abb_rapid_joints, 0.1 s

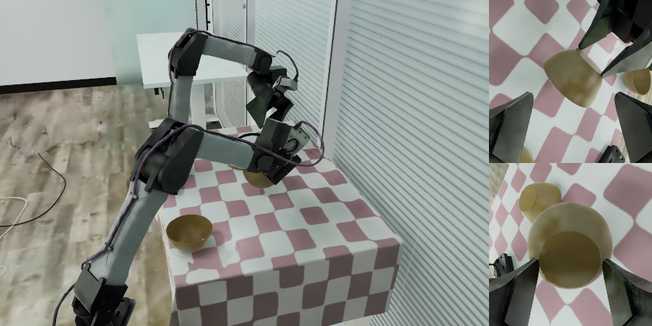R joints 50 130 99 2 -29 27, 310 219 131, 11 90 -41, 71 -36 -60, 68. L joints 32 99 79 -74 63 54, 309 336 189, 44 -78 -45, -52 -63 58, 86. Camera 336 -804 725, -8 86 -50, 100 9 0
T_ROB_R: MoveAbsJ [50.4,129.6,99.0,2.5,-29.4,26.8], vmax, fine, tool0;
T_ROB_R: g_MoveTo 67.6;
T_ROB_L: MoveAbsJ [31.6,98.9,79.1,-74.4,63.2,53.9], vmax, fine, tool0;
T_ROB_L: g_MoveTo 86.3;

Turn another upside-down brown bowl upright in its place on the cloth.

T_ROB_R: MoveAbsJ [46.2,138.0,101.5,24.8,-38.6,41.0], vmax, fine, tool0;
T_ROB_R: g_MoveTo 27.6;
T_ROB_L: MoveAbsJ [32.5,103.5,83.8,-82.6,68.4,58.1], vmax, fine, tool0;
T_ROB_L: g_MoveTo 87.0;
